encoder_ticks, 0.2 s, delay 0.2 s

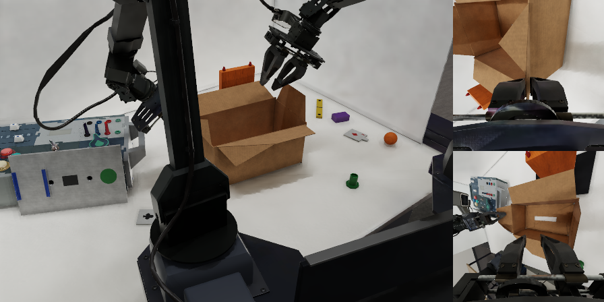R joints 32 3 22 30 44 15, 326 -2 216, 15 52 -84, 3 -85 -52, 29. L joints 6 7 37 -63 51 45, 362 189 147, 25 -67 -70, 3 73 -68, 2. Camera -395 415 586, 76 -33 -56, -39 -92 0
2411,2080,2295,2384,2544,2220,29,2120,2133,2474,1335,2629,2564,2

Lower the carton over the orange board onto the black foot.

2278,1975,2437,2565,2530,1993,51,2120,2133,2474,1335,2629,2564,0
